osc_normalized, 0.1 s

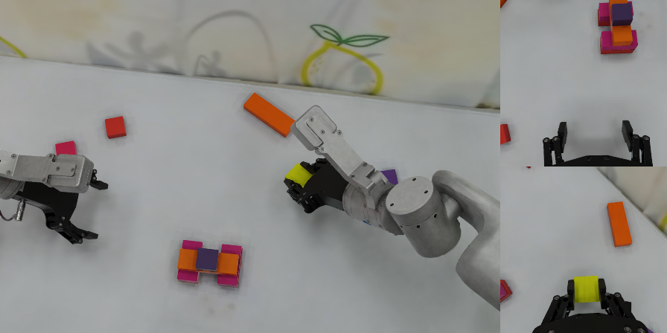R 482 -33 81, 39 54 -74, 82 -58 0, 29. L 399 269 70, 0 -61 -79, -100 0 0, 70. Camera 157 5 1023, 33 4 -94, 12 -99 0

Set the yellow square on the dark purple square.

[-0.133, 0.117, 0.015, 0.006, 0.003, 0.166, 0.48, 0.000, 0.000, 0.000, 0.000, 0.000, 0.000, -1.00]
